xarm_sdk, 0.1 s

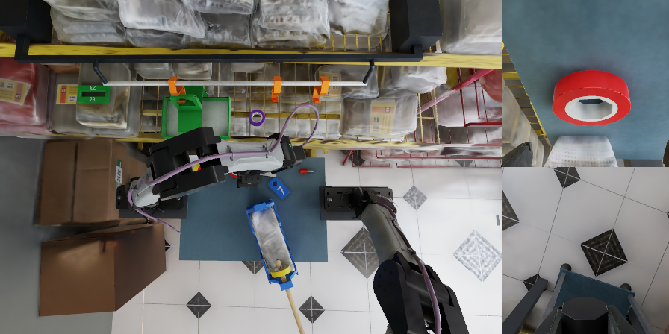R -427 -158 102, -26 -10 -96, -33 94 -1, 22. L 92 47 -8, -2 47 -88, -100 -4 0, 71. Camera 0 -4 775, 13 2 -99, 1 -100 -2
right.set_servo_cartesian([-426.8, -158.4, 101.9, -179.7, -15.8, -160.6])
right.set_gripper_position(210)
left.set_servo_cartesian([92.4, 46.7, -7.9, -179.8, 28.0, -87.4])
left.set_gripper_position(676)

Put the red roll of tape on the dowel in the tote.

right.set_servo_cartesian([-426.9, -158.6, 101.9, -179.7, -15.9, -160.6])
right.set_gripper_position(190)
left.set_servo_cartesian([93.3, 52.1, -32.0, -179.7, 26.8, -87.1])
left.set_gripper_position(682)
